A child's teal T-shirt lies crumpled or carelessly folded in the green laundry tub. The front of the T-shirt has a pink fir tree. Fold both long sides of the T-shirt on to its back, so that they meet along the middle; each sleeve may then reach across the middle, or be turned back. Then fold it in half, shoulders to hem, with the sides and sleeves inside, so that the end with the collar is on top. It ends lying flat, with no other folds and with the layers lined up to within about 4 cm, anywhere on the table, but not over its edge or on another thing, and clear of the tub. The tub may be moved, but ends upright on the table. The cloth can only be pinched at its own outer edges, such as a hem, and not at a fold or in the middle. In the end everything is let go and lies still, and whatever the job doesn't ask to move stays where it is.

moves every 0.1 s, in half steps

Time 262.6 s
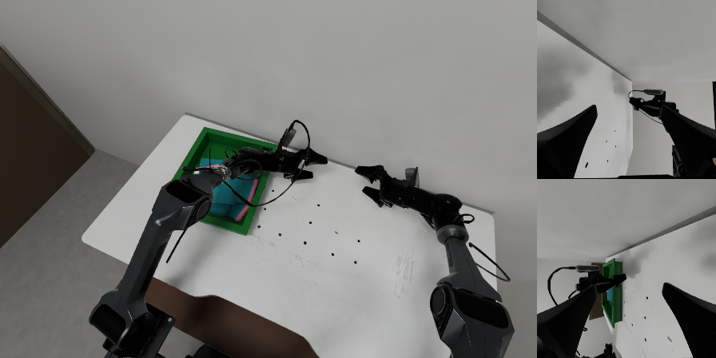C558 R570663356437540567544589489100 L542667367596526503527405486100

L473472492507506510500
L446446482513512520500
L409416472519516533500
L385396467525518542500
L367402460525514548500
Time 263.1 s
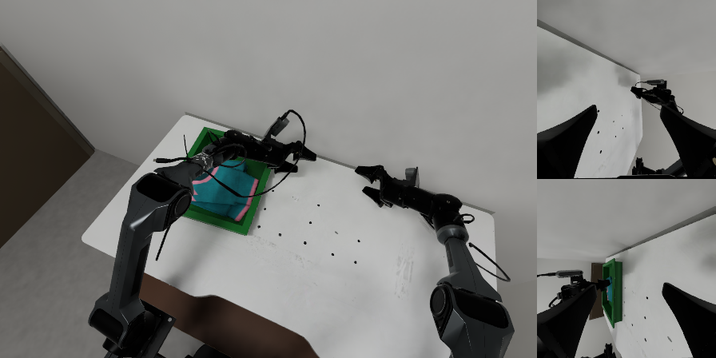C558 R570663356437540567544589489100 L527654363589545499543414474100

L358416455522510551500
L351438454519504555500
L347452453518500557500
L341468451520492561500
L337478451523488564500
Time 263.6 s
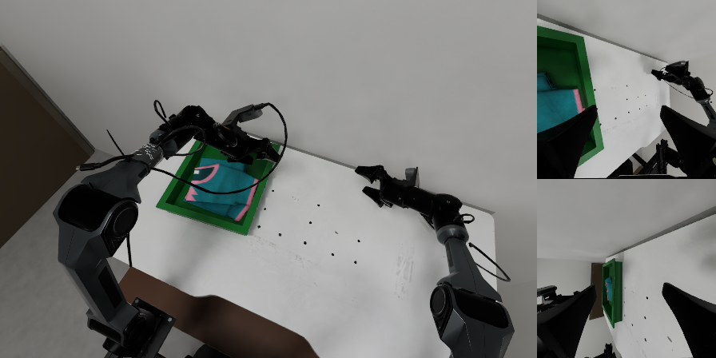C558 R570663356437540567544589489100 L496641354565576509572442461100

L336484454528484564500
L333486457531480565500
L338480464535478561500
L342474473538478558500
L377474484534484542500
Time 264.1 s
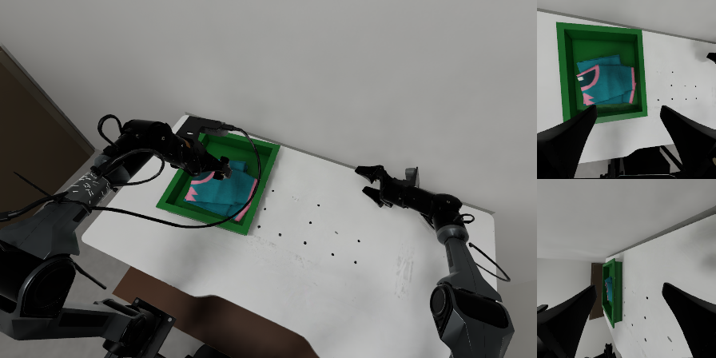C558 R570663356437540567544589489100 L465638345528591529591484463100

L410476489526488530500
L451484497516492517500
L477490501509496507500
L493494505507498501500
L500496504
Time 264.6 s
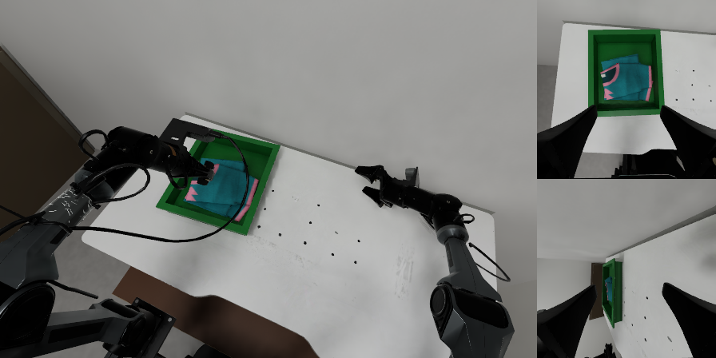C558 R570663356437540567544589489100 L454636343514591540594501466100

L500494504
L502494504
L501496502
L501498502
hold
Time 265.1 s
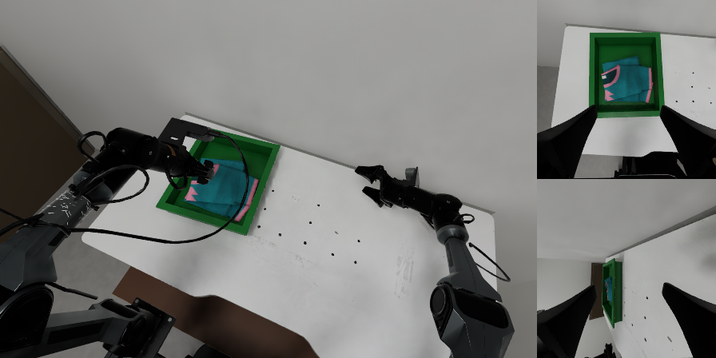C558 R570663356437540567544589489100 L454635344514590541594501467100

hold
hold
L485516531492498506491
L472534560483498512491
L451560589474498516483
L436578600469498518487
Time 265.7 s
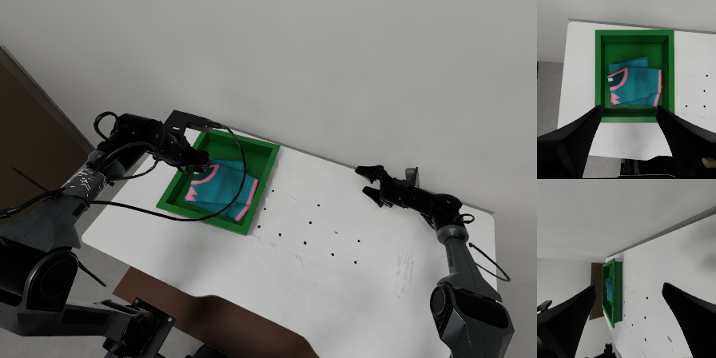C558 R570663356437540567544589489100 L448641355508593535595504469082

L426592595464498518482
L423598588463500516487
L418602573465500511481
L415604561466500508487
L432584540472502506490
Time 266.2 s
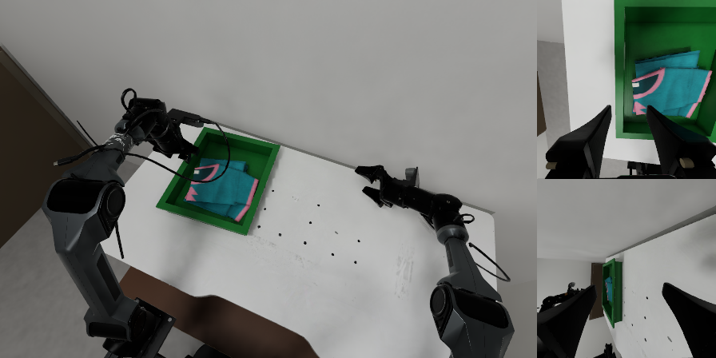C558 R570663356437540567544589489100 L431662372498599513595506470053

L452564525477502503500
L475534509486502502500
L492512501491502500500
L498502496
hold
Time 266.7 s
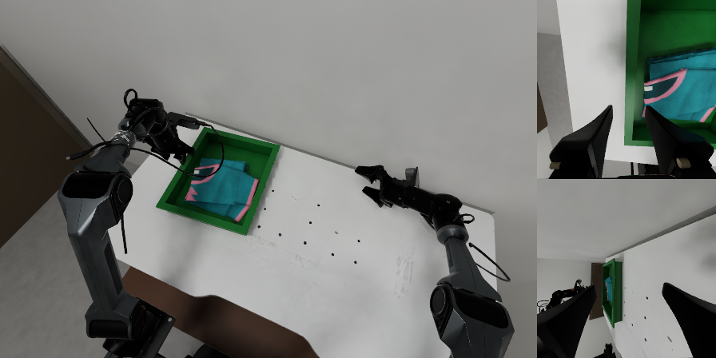C558 R570663356437540567544589489100 L427667375497600508595505470050

L500504496
L500504496
L500504496
hold
hold
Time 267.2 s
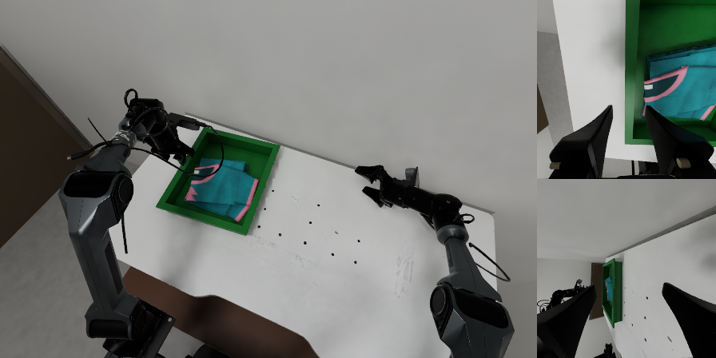C558 R570663356437540567544589489100 L427668375497600506595504469050

hold
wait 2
L501528502497500499500
L501556502495500498500
L501578502495500498500
L500588500495500498500
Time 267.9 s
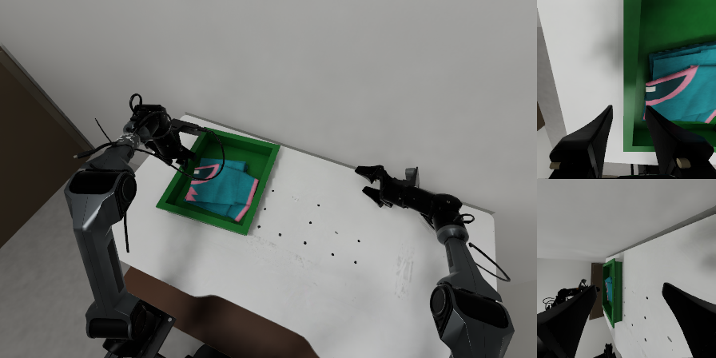C558 R570663356437540567544589489100 L427676374499600502595502469050

L500570500
L501550502
L501526502
L501512502
L500508500503500501460
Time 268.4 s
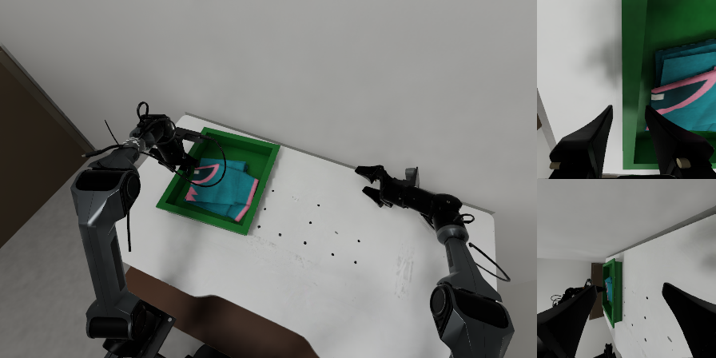C558 R570663356437540567544589489100 L427683374499600501595501469043

L500506500503502501460
L500506500502500499466
L500504500500500500479
L500504500501502502479
L500504500501502502479
hold
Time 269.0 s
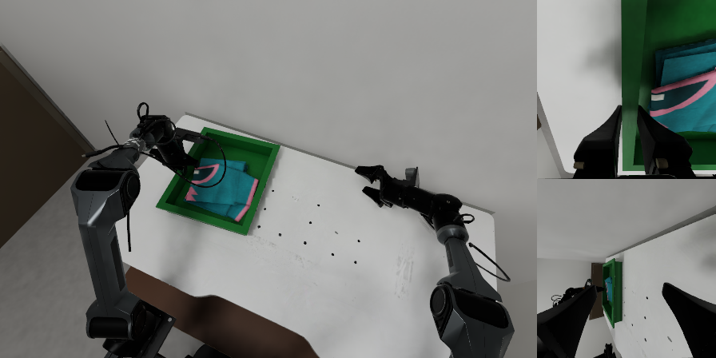C558 R570663356437540567544589489100 L427684374499600501595501469022

hold
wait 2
L503492497
L508482492
L527478473
L546474456499500498490
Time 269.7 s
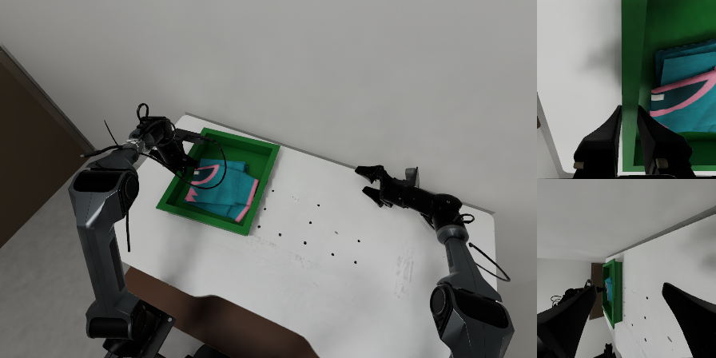C558 R570663356437540567544589489100 L427684372499600502596502471022

L572476436
L593476427
R469494485477504508491 L604476422499508498490
R437488471455508517491 L605476420501510497490
R405478447430518524481 L603476420501510497490
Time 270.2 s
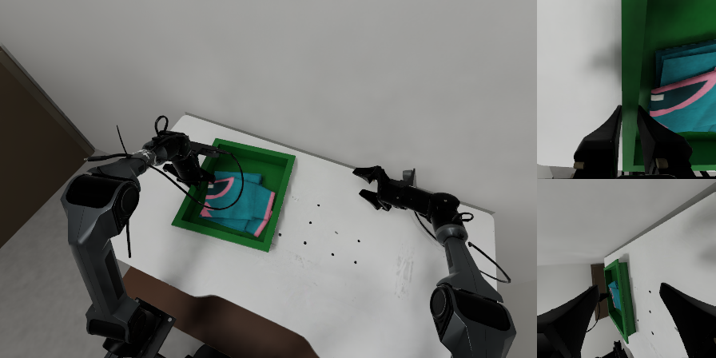C558 R565663353437546563538589473088 L443683358499600501596501472022

R382468434417524525485 L598476420501508497490
R383464422412536523480 L599476422501506497490
R392466418412546519486 L599474422
R410468413417560514480 L599474422
R424468411421568508486 L596474421501504497490
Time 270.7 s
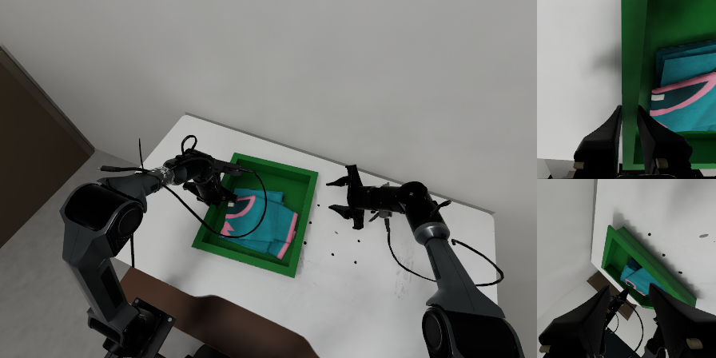C558 R541656336443569544509559420055 L461683341498600500596501472022

R440470413430576504480 L595474424503506497490
R452472414437582501485 L594476426503506497490
R456504445456570499488 L582482438503506497490
R458534474471556498495 L570486450503506497490
R456574515486532497500 L547490468503504497490
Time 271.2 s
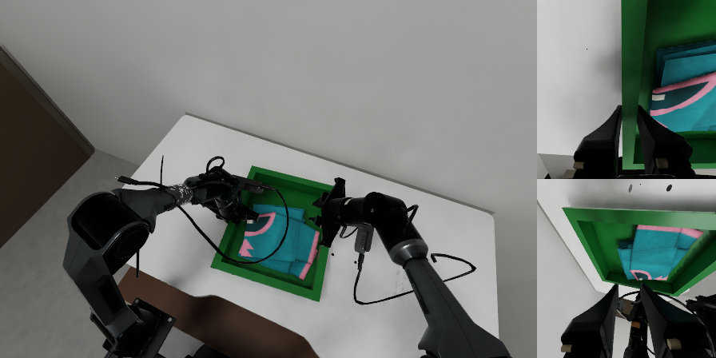C558 R529655323461584538468526409033 L475684328499600500596501471022

R455600537495516498500 L531492482
R463596540499506498500 L520492491
R471574534 L515492495
R483532525 L515490495
R492506517 L515490495
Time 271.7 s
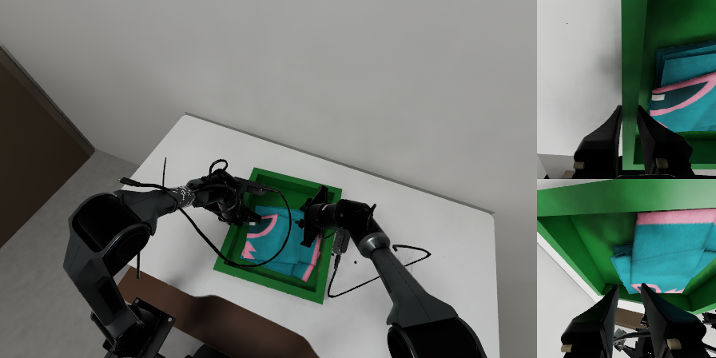C558 R524671328464586537464524410033 L476684327499600500596501471022

R496496511 L515492495
R497496508 L515490495
R496496506 L514492496
R496496506 L511492500
R495498504 L507492501
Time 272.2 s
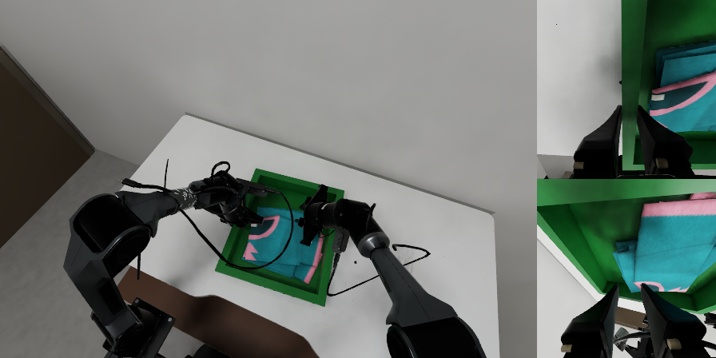C558 R524671329464585539464526410033 L478684326499600501595501470022

R497500503 L503492503
L503492503
L502494504
L502494504
L502494504
L502494504
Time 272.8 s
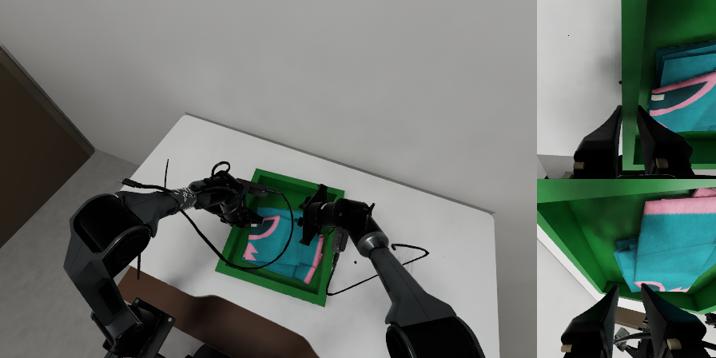C558 R523671329464585539464526410033 L478684326499600501595501470022

R492524497498500494500 L502494504
R484548494496502491500 L502496504
R481566495495502489500 L502496504
R485576496495500489500 L502496504
R496564495496500491500 L501496502
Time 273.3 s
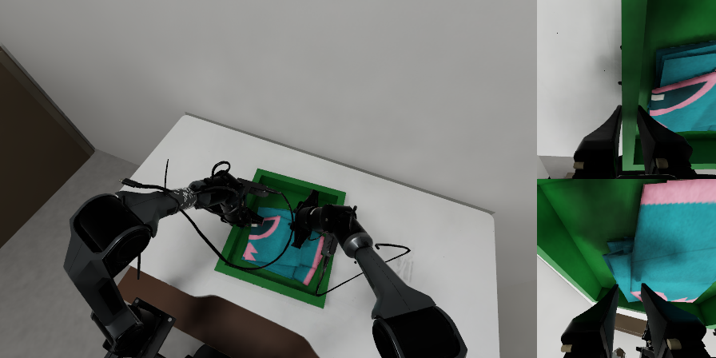C558 R520679329467587538463525411033 L478683326499600501595501468022

R501548497497498493500 L501498502
R505528496
R505514496
R505512496
R504512494
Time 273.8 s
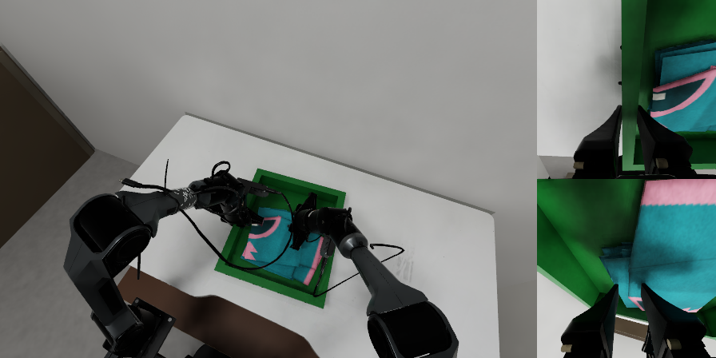C558 R519683330469587538463525411033 L478683326499600501595501468022

R504512494
R504512494
R505510496
R505510496
R505508496
R502508495
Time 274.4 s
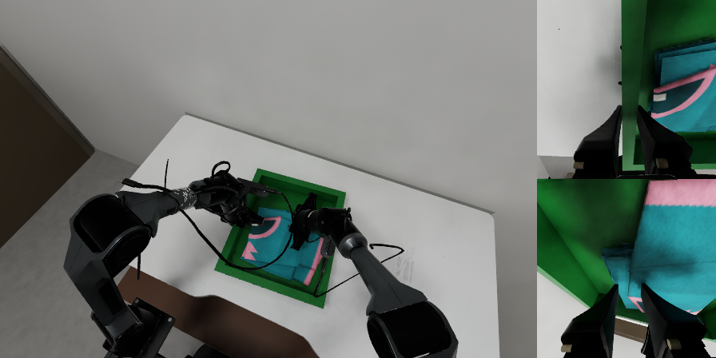C558 R520684330470588537464526410033 L478683326499600501595501468022

R502506495
R502506495
R503506497
R501506497
R500504496
R500504496
R501504497
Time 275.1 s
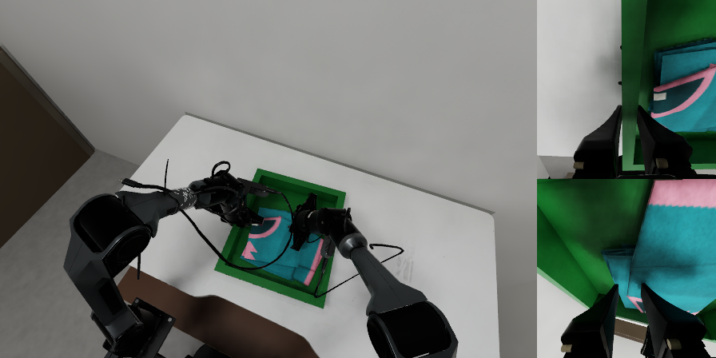C558 R520684329470588537464526410033 L478683326499600501595501468022

hold
hold
hold
R499502498500500500468
R499502498500500500468
R500500500500500500483
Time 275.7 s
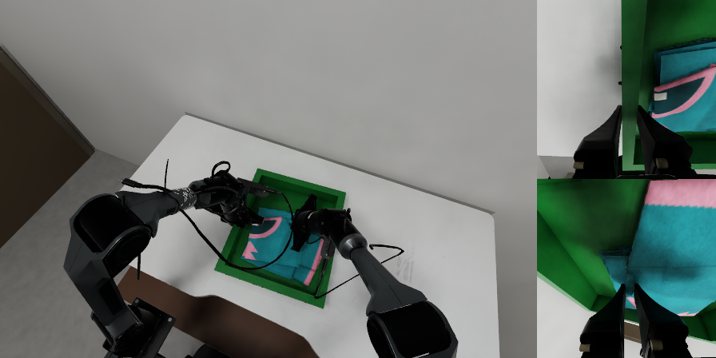C558 R520685329470588537464525410012 L478683326499600501595501468022

R499498503501500502489
R499498503501500502489
R499498503501500502489
hold
hold
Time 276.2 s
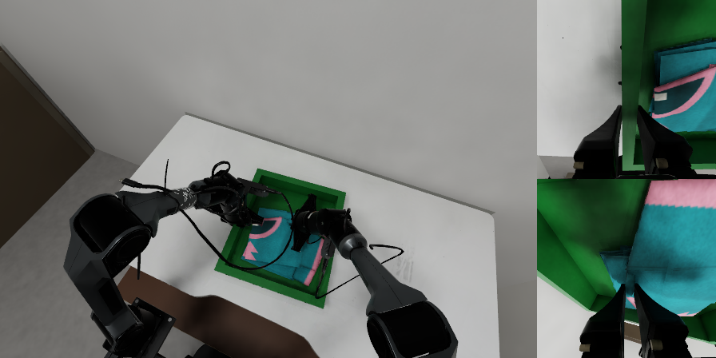C558 R520685329470588537465526410012 L478683326499600501595501468022

hold
hold
hold
hold
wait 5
R501462497
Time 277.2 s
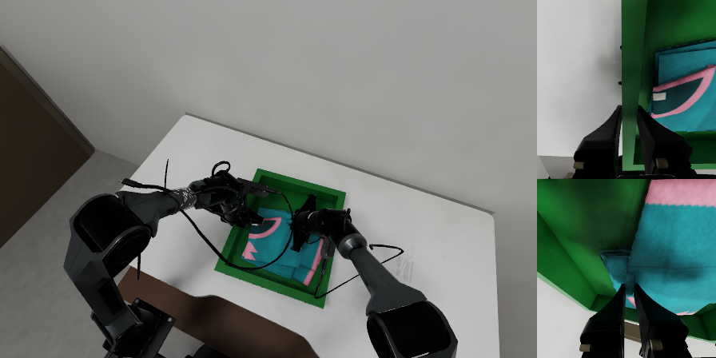C558 R519685329469588537465525410012 L478683326499600501595501468022

R501424493
R506378493507498497490
R513336501517494493490
R523314514533486486490
R535310520543482479490
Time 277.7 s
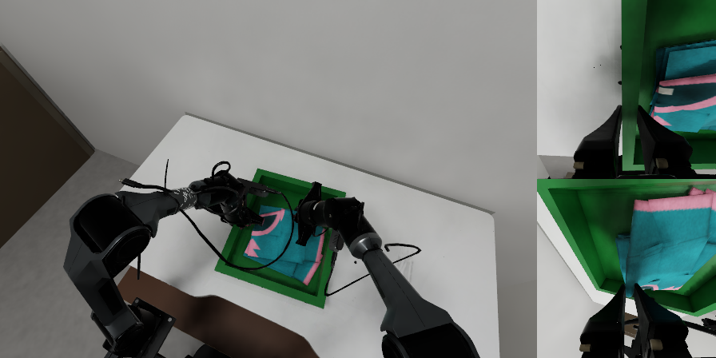C558 R522663328471587541471533410012 L478683326499600501595501468022

R542314517548480475490
R547316512550480470490
R552316504549482468490
R556314498549484468490
R559314490549486468490
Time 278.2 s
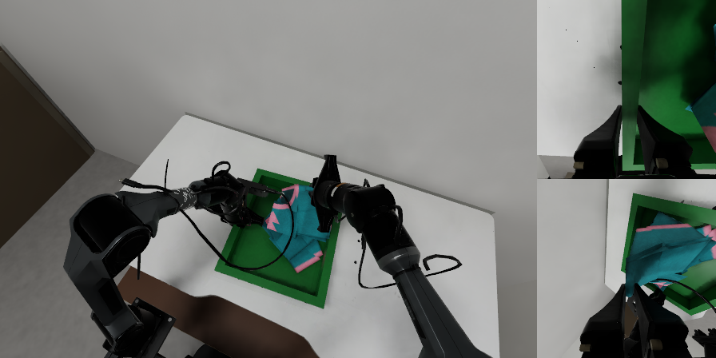C558 R529632330480576562493562422012 L478683326499600501595501468022

R563314484549490468490
R568314475548494466490 L492490506
R572316469548496466490 L482482510
R583322470545498467490 L458480523502504499490
R592326475541502469490 L436480539
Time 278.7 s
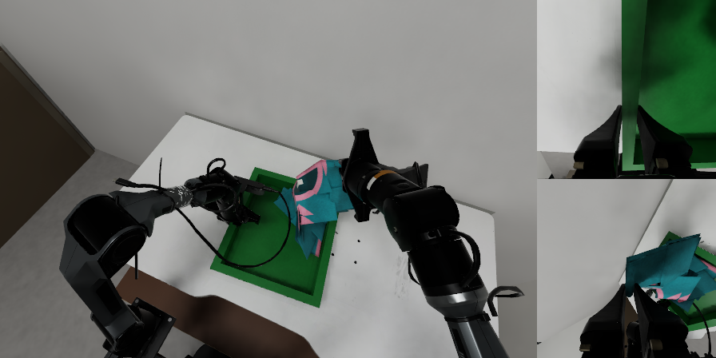C558 R541601327490559580513580442012 L474681327498600500595502468022

R607334480536506471490 L417488549502506499490
R614338481532508473490 L407496551502506499490
R619342472531508471490 L402500549
R617348462529508472490 L401502548500506500490
R608360453527508471490 L401502548500508500490
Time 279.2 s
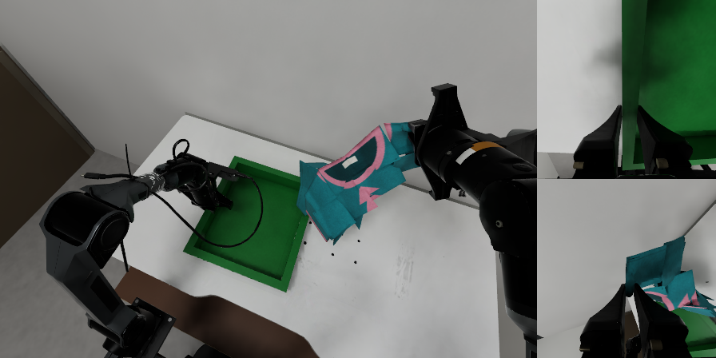C558 R563573324504544590528586457012 L455680338499600501594502466022

R603368446524508470490 L403502549501510502490
R579392450520506476490 L402502551501510502490
R559414455517504479490 L403504553500510500490
R530444469512502488490 L401506554500510500490
R515462478508502494490 L400506552500510500490
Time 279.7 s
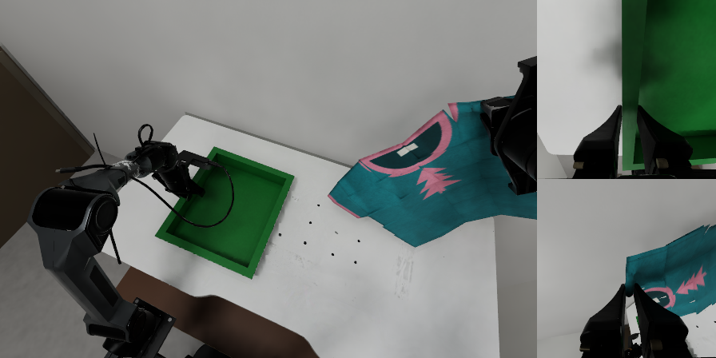C558 R577559319512536593539584462012 L434679349499600502592502462022

R504470483508500499490 L404508550498510501490
R502472484509500500490 L403508549498510501490
R502470484509500500490 L419514540498508501490
R504470483508502499490 L433520531498508501490
R504470483508502499490 L460524518498506501490
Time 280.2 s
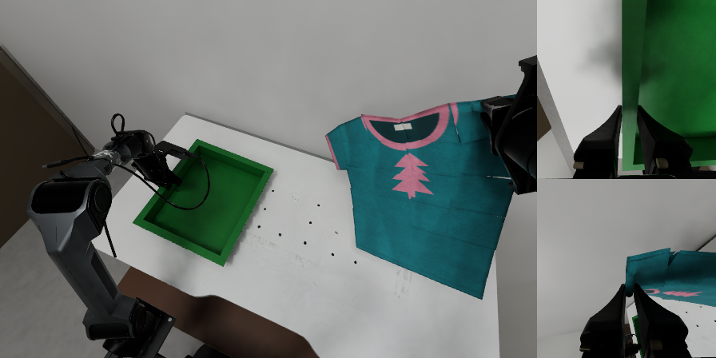C558 R576558319512535593539585463012 L417680358499600502591502459022

R503476486508502499490 L479526507496506500490
R504484489 L490522502496506502490
R505490496 L491518500
R505498502 L491518500496504502524
R503502503 L491518500496504502524
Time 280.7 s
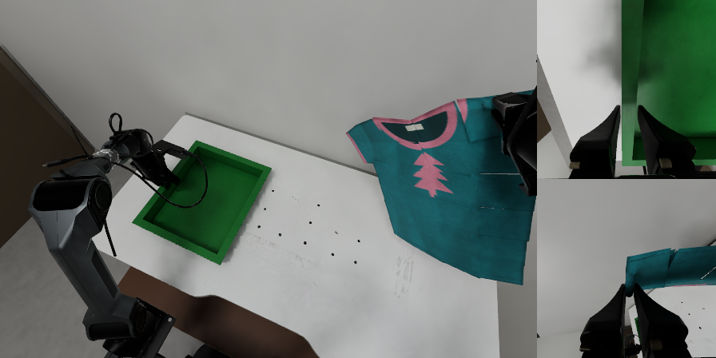C558 R577555316512532594539585466012 L416680360499600503591502459035

R502502504 L492518497496504502518
R500502504 L494526485492504501500
R499504503 L495528485492504501500
R499504503 L497526484492504501500
R499504503 L498524486494502501500
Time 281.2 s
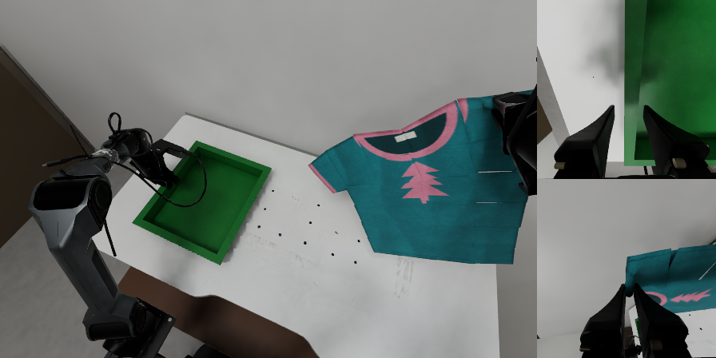C558 R577555317513532594539586466012 L416681359499600503591502458045

L502478488496502502500
L506434493499502503500
L528394479504508509500
L547366468509512516500
L572362449516516521500
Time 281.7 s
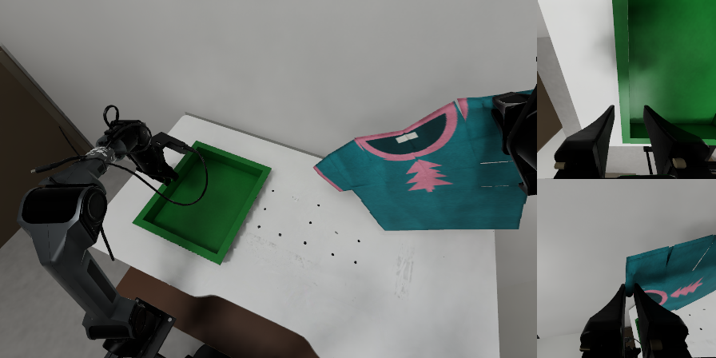C558 R577555317513532594539586466012 L420666357494600506588508453045

L582370432518516527500
L575380413525516526500
L567382403529514527500
L563390409534514522500
L564396417538514518500
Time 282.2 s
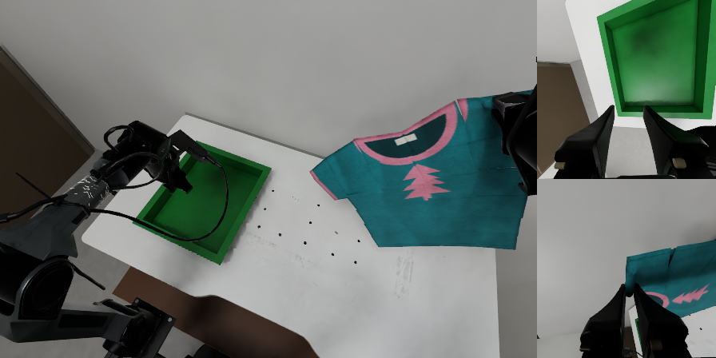C558 R577555317513532594539586465012 L437642340479594528577534445045

L588418442537518510500
L610434463537520504500
L632448473534522498500
L641452473532522493500
L644448466531522486500
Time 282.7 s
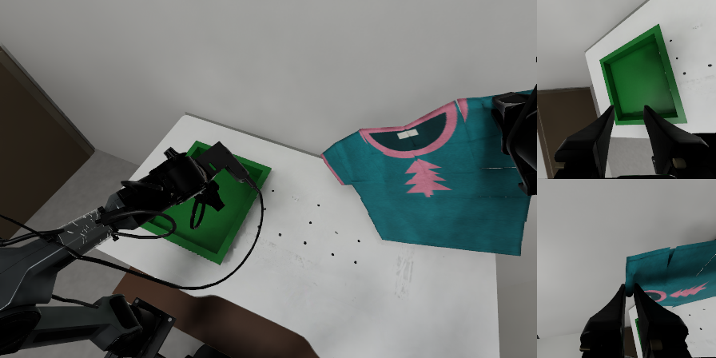C558 R577555317513532594539586465012 L463630332485583553565549442045

L646450459530522485500
L641450443527524482500
L637450434525524478500
L629450420522522475500
L624448413521522473500
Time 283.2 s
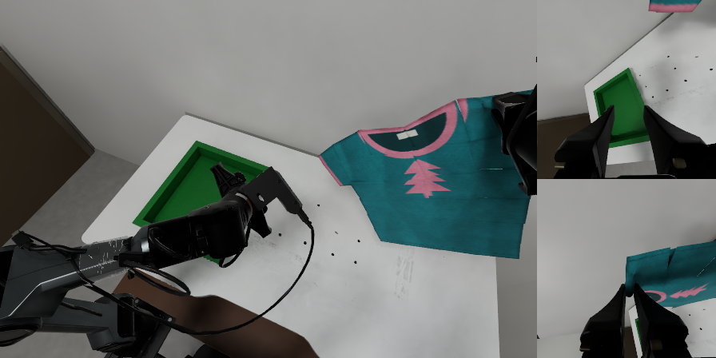C558 R577555317513532594539586465012 L493622319508573568559551437045

L615444417524520470500
L606440428528518468500
L600426474541512465500
L598412514552506460500
L604400538561510456500
